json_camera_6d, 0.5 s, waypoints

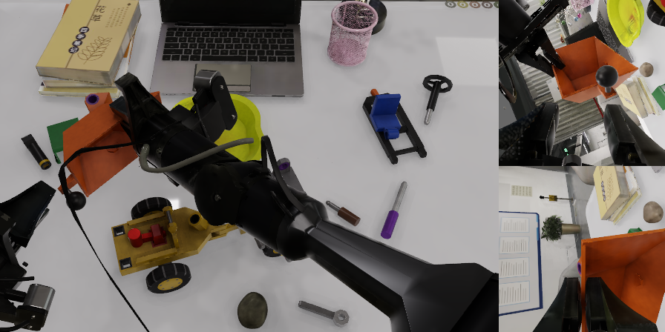R -153 -66 630, -66 -42 63, 25 66 71, 3. L -242 45 581, 41 -67 62, -44 46 77, 38. Camera 726, 0 -56 -83
{"right": {"position": [-0.153, -0.066, 0.630], "rotation": [0.712, -0.620, 0.330, 0.249, 0.662, 0.707], "gripper": 0.003}, "left": {"position": [-0.242, 0.045, 0.581], "rotation": [0.801, 0.588, 0.110, -0.440, 0.455, 0.774], "gripper": 0.038}}

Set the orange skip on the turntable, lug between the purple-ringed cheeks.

{"right": {"position": [-0.121, -0.066, 0.633], "rotation": [0.803, -0.404, 0.438, -0.018, 0.718, 0.696], "gripper": 0.000}, "left": {"position": [-0.234, 0.043, 0.574], "rotation": [0.789, 0.606, 0.102, -0.427, 0.421, 0.800], "gripper": 0.037}}
